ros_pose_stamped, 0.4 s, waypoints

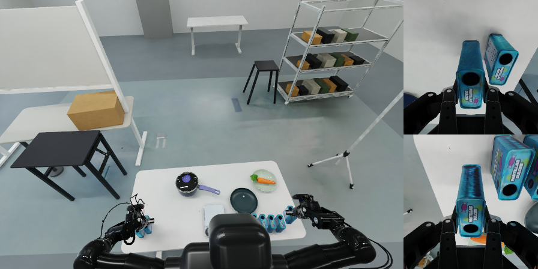R 305 -478 135, 28 -2 -96, 4 100 0, 37. L 286 431 137, 26 3 -96, -13 99 0, 36. Camera -77 63 1296, 69 0 -73, -3 -100 -3
right_pose: {position: {x: 0.3048, y: -0.4778, z: 0.1349}, orientation: {x: 0.022, y: 0.990, z: -0.005, w: 0.141}}
right_gripper: {position: 0.0365}
left_pose: {position: {x: 0.2860, y: 0.4312, z: 0.1374}, orientation: {x: -0.064, y: 0.989, z: 0.009, w: 0.134}}
left_gripper: {position: 0.0362}

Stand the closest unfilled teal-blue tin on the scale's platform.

right_pose: {position: {x: 0.2667, y: -0.4709, z: 0.1262}, orientation: {x: 0.016, y: 0.990, z: -0.001, w: 0.139}}
right_gripper: {position: 0.0000}
left_pose: {position: {x: 0.2860, y: 0.4312, z: 0.1374}, orientation: {x: -0.065, y: 0.989, z: 0.010, w: 0.134}}
left_gripper: {position: 0.0000}
